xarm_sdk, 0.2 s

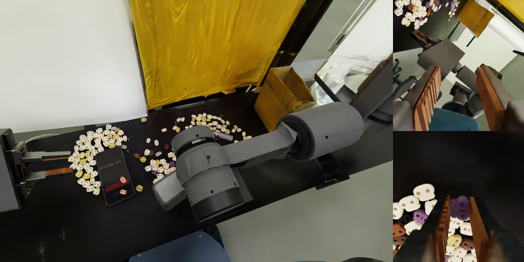R 333 -64 36, 0 0 -100, -38 93 0, 14. L 402 157 195, 2 -97 -24, 61 -17 77, 27. Base. Head -16 60. Camera 228 -15 548, 47 -22 -86, -26 -96 10
right.set_servo_cartesian([332.5, -63.6, 36.0, -179.8, 0.0, -157.7])
right.set_gripper_position(172)
left.set_servo_cartesian([402.4, 157.2, 194.9, 107.0, 36.3, 11.7])
left.set_gripper_position(339)
base.move(0.0, 0.0, 0.0)
head.move(-15.9, 60.0)

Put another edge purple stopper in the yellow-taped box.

right.set_servo_cartesian([335.6, -66.2, 36.6, -179.3, 0.0, -159.0])
right.set_gripper_position(126)
left.set_servo_cartesian([402.4, 157.2, 195.1, 107.0, 36.3, 11.6])
left.set_gripper_position(348)
head.move(-15.8, 59.9)
